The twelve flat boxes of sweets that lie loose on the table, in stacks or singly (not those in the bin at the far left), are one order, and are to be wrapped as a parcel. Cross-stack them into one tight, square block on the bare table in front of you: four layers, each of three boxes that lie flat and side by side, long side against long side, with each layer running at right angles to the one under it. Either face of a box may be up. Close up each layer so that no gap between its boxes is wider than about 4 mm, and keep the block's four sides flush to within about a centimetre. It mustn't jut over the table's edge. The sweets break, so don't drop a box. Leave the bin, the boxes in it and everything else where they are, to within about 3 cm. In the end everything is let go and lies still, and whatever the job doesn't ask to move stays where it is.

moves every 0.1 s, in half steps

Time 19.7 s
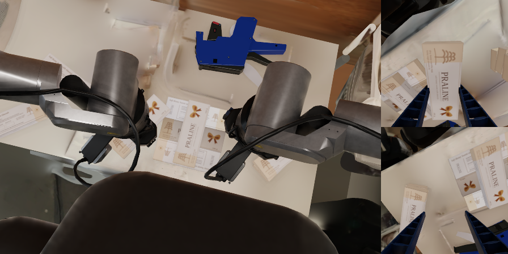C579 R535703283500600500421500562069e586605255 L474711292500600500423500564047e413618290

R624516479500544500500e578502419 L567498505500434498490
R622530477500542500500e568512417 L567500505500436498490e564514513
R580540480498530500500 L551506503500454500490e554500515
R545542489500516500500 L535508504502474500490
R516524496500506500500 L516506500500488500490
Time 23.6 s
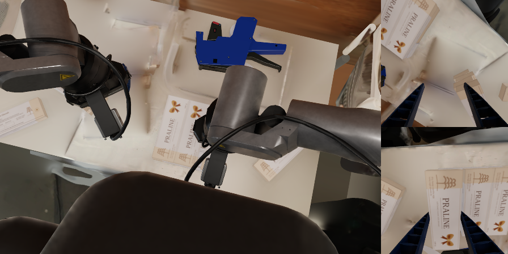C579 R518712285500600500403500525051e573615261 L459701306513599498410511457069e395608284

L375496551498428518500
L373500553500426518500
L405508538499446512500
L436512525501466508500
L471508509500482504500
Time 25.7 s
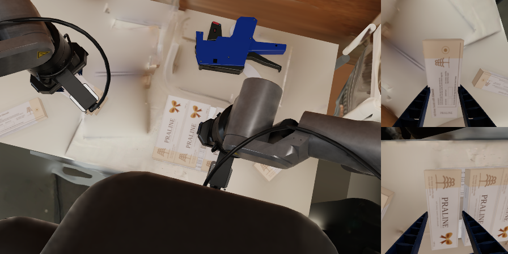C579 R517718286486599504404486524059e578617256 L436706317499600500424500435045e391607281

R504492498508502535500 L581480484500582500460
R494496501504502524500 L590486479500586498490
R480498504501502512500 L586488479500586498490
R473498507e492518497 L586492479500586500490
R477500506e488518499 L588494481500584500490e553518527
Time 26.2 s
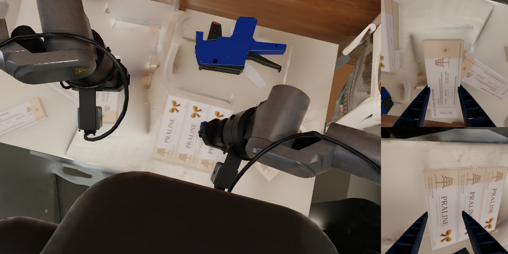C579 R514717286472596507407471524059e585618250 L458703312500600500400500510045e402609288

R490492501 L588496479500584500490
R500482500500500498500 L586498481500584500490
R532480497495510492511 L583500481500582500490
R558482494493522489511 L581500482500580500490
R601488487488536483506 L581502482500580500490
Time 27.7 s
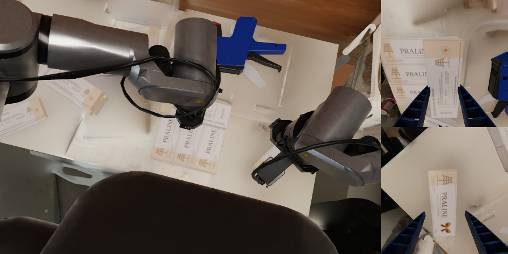C579 R556716280500600500432500573069e597614239 L506708301500600499524501597045e443613296

hold
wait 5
R502518502 L502512500500500500509
R502534502 L502524500
R496540498 L502528498
R496536498 L500524496
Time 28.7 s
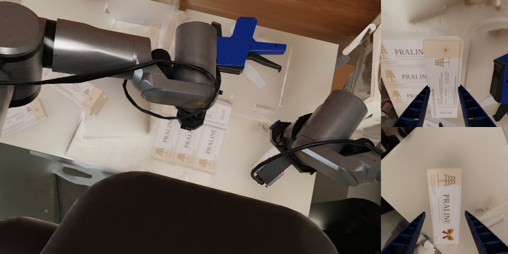C579 R557723280500600500432500574069e595617239 L506712301500600500524500597046e444615296

R496522498500498500473 L500518498
R496508498500498500473 L500516498
R494502501500498502460 L500508498500500500525
R496500500500500502460 L500502498500500500525
R494492501500500502460 L498494498500500500515
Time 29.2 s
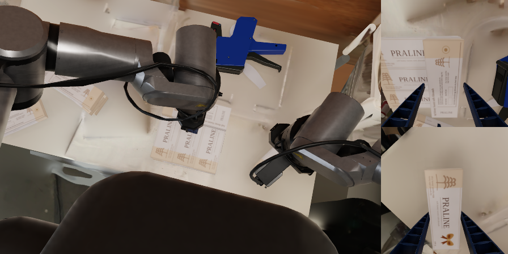C579 R557724280500600500432501573051e595618240 L506714301501600500524500597068e444616295

R494484501500500502460 L500484498
R484464504502506500490 L479474506500502500500
R477446508502512500490 L459468510500504500500
R445438514502524502490 L416472521500508502500
R423438516502536500490e477506529 L388476526500514500500
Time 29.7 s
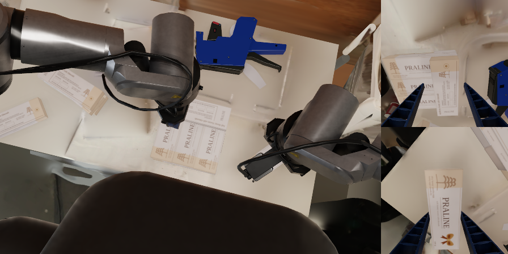C579 R550714280501600499445502584051e594616242 L494707304501600500530500595069e432610297

R403450518502536502490e462516538 L372484529500514500500
R403462518502538504490 L372492525498512502500
R407472516502540502490 L372496525498512502500
R405476516502540502490 L372498527500512500500
R403482516502540502490e433504553 L372500525500512500500
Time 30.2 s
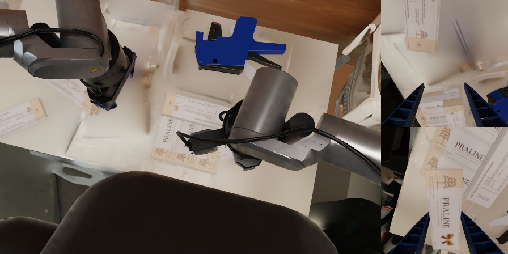C579 R526706282500600499483501599051e580621252 L461705312501600500544499590069e406602292

R401486516502542502490e425498554 L374502523498512502500e419484456
R399492517502544500490 L376506523498512502500e431488457
R395496513500548500490 L378508525500510500500
R417502511500534500490 L410510519
R441506510500522502490e448488525 L441512512500502502500
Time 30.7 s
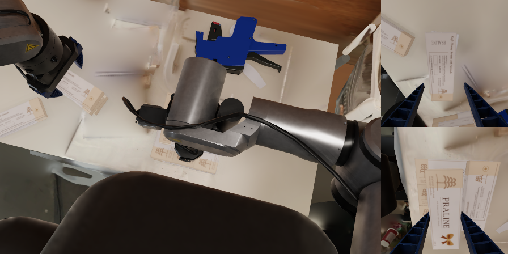C579 R503706285500600499522501598051e562624261 L434706317501600500553499585069e392597284

R473504507502512500490e476480519 L474508503
R495498507 L486498505
L496498504
Le493512495
Le489516493
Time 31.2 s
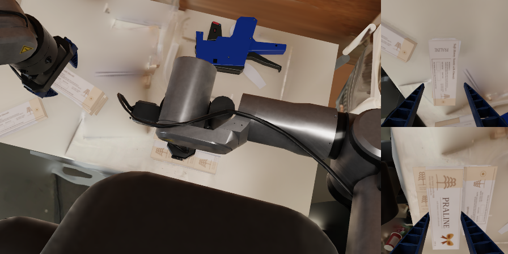C579 R501706286500600500525500597051e559622264 L432706318499600501553499585069e395591286

Le489518491
Le489516491
Le489516491
R500514498 L500518498500500500500
R502530496 L500536498
R499536494 L498542496
R500534496e493488509 L498538498
R498524498e493480513 L498522498498500500473
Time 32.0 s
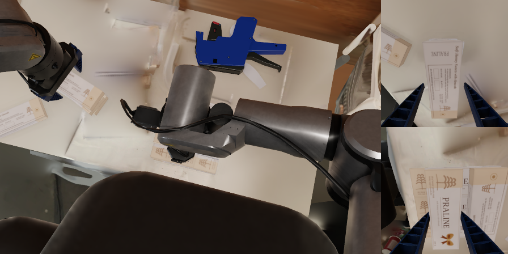C579 R501713285500600500525500597051e558622264 L432714317499600501553500585064e397595288

R505514506 L500508498498500500473
R500506502500500502514 L500500502500500500460
R498502498498500502509 L500498502500500500460
R498498498512500497507e497480510 L502490502500500500460
R498494500527500493500e493476513 L504484500500500500460e487500491
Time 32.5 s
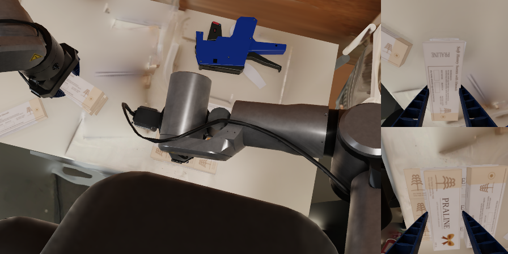C579 R501714286502600507526492596060e557620265 L432714317499600500554500584047e397595288

R498490498533496491500 L506480497500500500460e483500488
R497490494533496491500 L507482493
R498496504521496494500 L513482491500498498490
R504500516510496497500 L517480490500496500490
R508498523e493478511 L521480490
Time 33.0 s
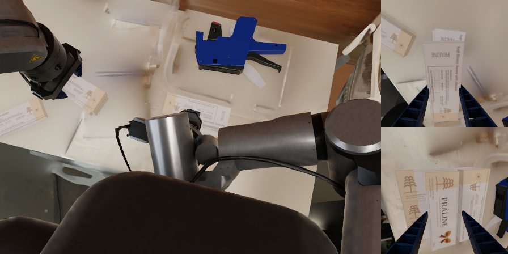C579 R501712288506596528523472593060e555618266 L436710315499600500552501585047e396594287

R506500517e493476513 L525482487502498500490
R505490512 L528482483502496500490
R500484498496500500500 L534482478500496500490
R515470488494500501540 L557480466500494500490
R531460487496502500540 L576478454500492498490e517512510
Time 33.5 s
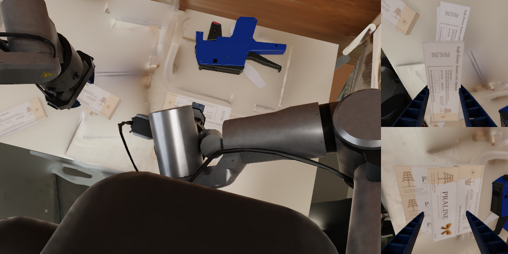C579 R504708288507596526523473594083e558612267 L446705308499600500547500588047e398593289

R569462469494502503526 L585480447500492498490e524520514
R597464450490500505507e602446479 L583486445500490500490
R613474442486500503500e611448462 L586490441500492498490
R613482442486500501500 L587490443500492498490
R612490438486502503500 L587492443500492500490
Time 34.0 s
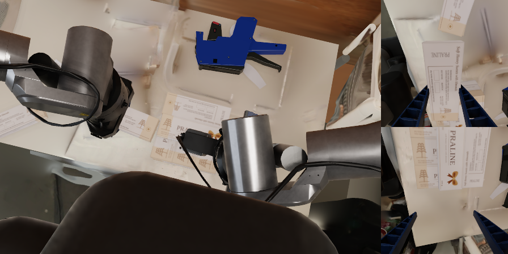C579 R529700275504599516523483596099e582601258 L467702293499600500537500593047e410599294

R612494436486502503500 L591494442502492500490
R616496438486502501500e600480395 L592500440500492498490e576548516
R614498438486502503500e590482382 L592502440500492498490e583548509
R612504434484506506500 L590510438500490500490
R612506438486504503500 L590514440500490500490
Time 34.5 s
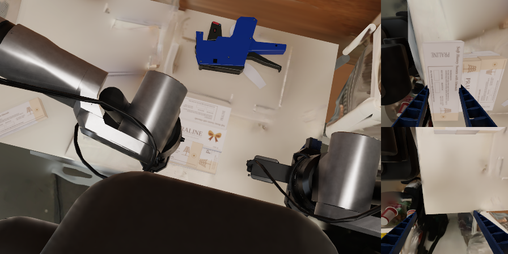C579 R555699261500600505523495597099e604593235 L489703279499600500528500596047e429609298

R586508455490504501500 L566518457500494500490
R557512470494506499500e518496446 L540522476500498500490
R525508485e509508469 L513514493e528492501
R509504491 L502504496e513484505
L498500504
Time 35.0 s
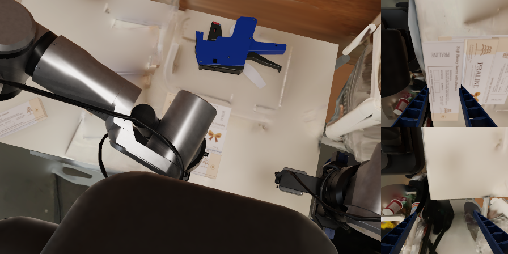C579 R568701254500600500525500597099e608591223 L499706273499600500525500597047e441613297

hold
hold
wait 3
L500516500500498500507
L502532498
L498538496
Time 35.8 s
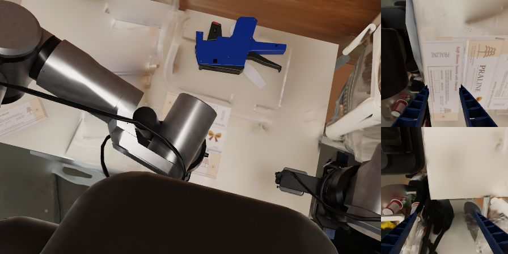C579 R568701254500600500525500597099e608591223 L499711273499600500524500597048e442615296

L498534496
L498526498
L500518496e506498499
L500508498500502498514e506490503
L498500500500502500511
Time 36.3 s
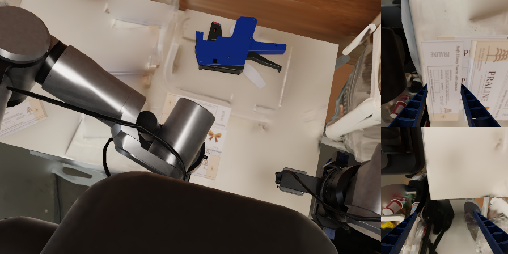C579 R568701254500600500525500597099e608591223 L499715273500600500525500597056e443616295

L498492500514500497506
L498488500527500493500
L497488492531502493500
L497490494533502493500
L501496506522504496500
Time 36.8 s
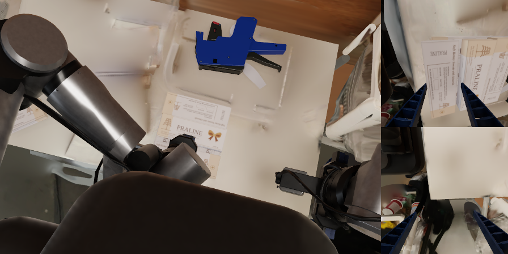C579 R568701254500600500525500597099e608591223 L499712274506597525523474594059e447618294

L502500518510502499500
L505498526506500499500e509480507
L502500522e509478507
L501490512
L498482500498500500500
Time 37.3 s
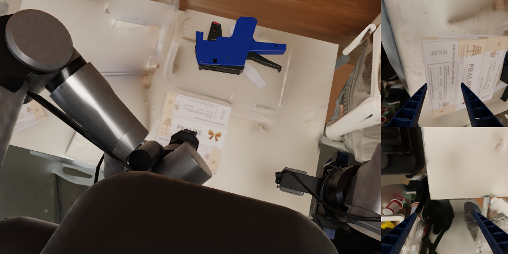C579 R568701254500600500525500597099e608591223 L500711277507596528523471593059e447614295

L483470508496502500511
L470460517496504502511
L440462538494506505506
L415466553490510505500
L400476563491510507500
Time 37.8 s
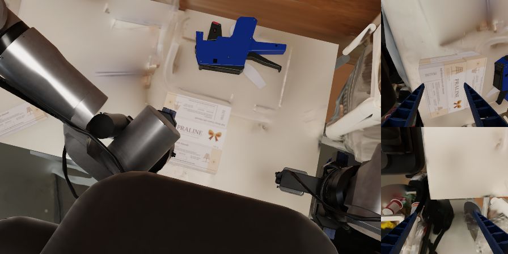C579 R568701254500600500525500597099e608591223 L486703285505598521531478592069e432602299

L404484558490510505500
L405492556490508505500e381470476
L405496556492508505500e388482465
L411500551490506503500
L413502551490506505500
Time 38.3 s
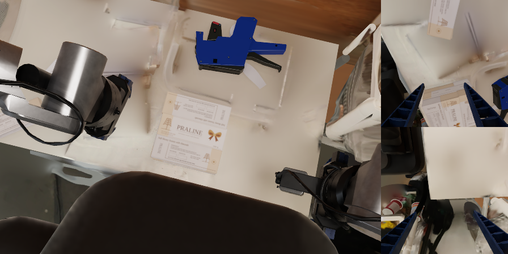C579 R568701254500600500525500597099e608591223 L462701299503599512543488590069e406593293

L415504551492506505500e436490466
L419506551492508503500e442500466
L420514546490506503500
L420516546492504503500
L420526544492506503500
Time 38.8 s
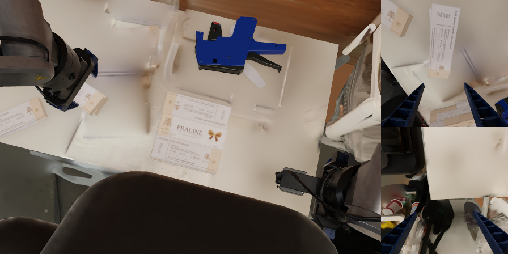C579 R568701254500600500525500597099e608591223 L442704312501600504551496586069e396591287

L420534543492506503500
L445538530494502503500e491532493
L467538515e502528502
L490524501
L494506499
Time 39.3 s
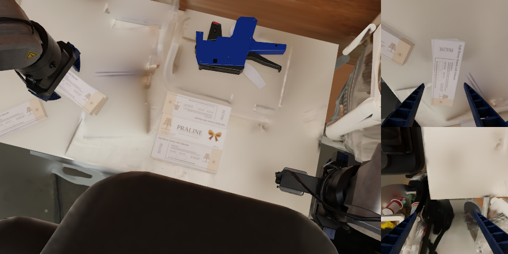C579 R568701254500600500525500597099e608591223 L432712317500600501553499585069e395595287

hold
hold
hold
hold
L502504498507510509500
L502510500512518519500
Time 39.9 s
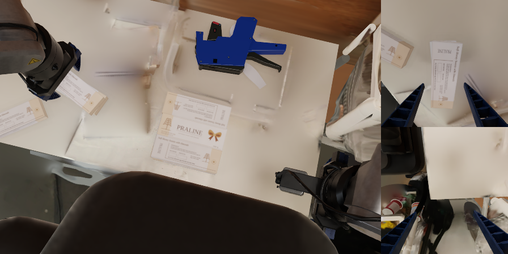C579 R568701254500600500525500597099e608591223 L432713318495600505556499583069e397595288

L506520495510516515500
L504528498507510509500e508532503
L496532496501506506500e502536498
L496534498
L496522500500498500473
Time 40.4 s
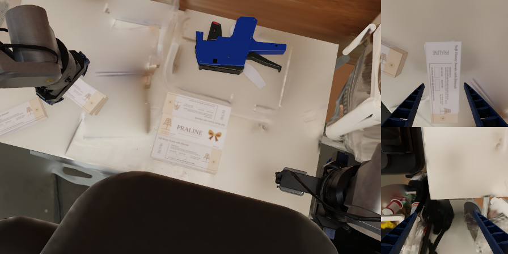C579 R568701254500600500525500597099e608591223 L432719318489599509562500578064e400601289

L500508500500500500473
L498502500500500500460
L498500500500500500460
L508474497500494500460
L517448494500486500460
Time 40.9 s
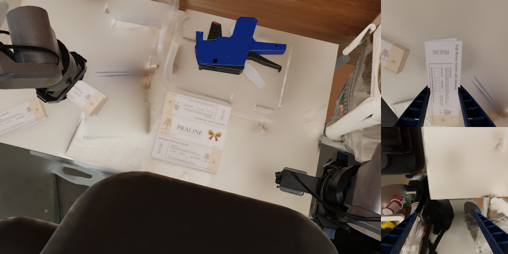C579 R568701254500600500525500597099e608591223 L433717316489599508559501580045e400600289

L547434489502468500460
L570434479502454500490
L587448471502450498490e528504515
L587460471502448498490e536518518
L589472467500448498490
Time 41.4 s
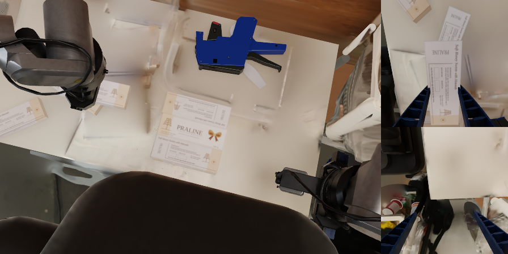C579 R568701254500600500525500597099e608591223 L451704310486599503516499599045e406599293

L589476467498446500490
L591478468500444500490
L591482470502444500490
L593486468500444498490
L593488468500442498490
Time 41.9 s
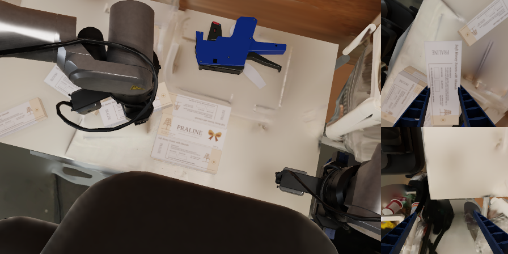C579 R568701254500600500525500597099e608591223 L475700301487599495461500592045e423604298

L595492466500440500490e582502512
L597494464500440500490e587496509
L597496468502440500490
L597500466500438500490
L601506461500436500490
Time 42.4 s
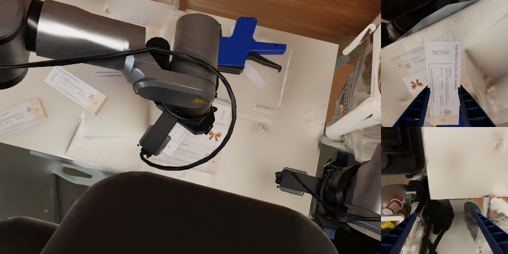C579 R568701254500600500525500597099e608591223 L500699291492599488415499553045e444607298

L603510461500434500490
L577516470500454498490e567504485
L550520483500472498490e547496489
L516514498502486502490
L504504500
